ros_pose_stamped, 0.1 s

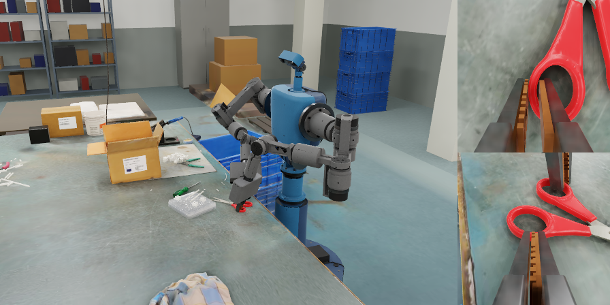R 319 182 32, 30 78 -55, 93 -36 0, 0. L 383 263 17, 14 -27 -95, -87 -49 0, 7. Camera 942 1678 811, -32 -88 -34, -94 34 0
right_pose: {position: {x: 0.3195, y: 0.1818, z: 0.0315}, orientation: {x: -0.725, y: -0.499, z: -0.391, w: 0.270}}
right_gripper: {position: 0.0000}
left_pose: {position: {x: 0.3829, y: 0.2629, z: 0.0172}, orientation: {x: 0.852, y: -0.500, z: 0.132, w: 0.080}}
left_gripper: {position: 0.0066}

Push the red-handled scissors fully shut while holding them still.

right_pose: {position: {x: 0.3194, y: 0.1837, z: 0.0304}, orientation: {x: -0.725, y: -0.499, z: -0.392, w: 0.270}}
left_pose: {position: {x: 0.3829, y: 0.2630, z: 0.0174}, orientation: {x: 0.852, y: -0.501, z: 0.131, w: 0.080}}
left_gripper: {position: 0.0000}
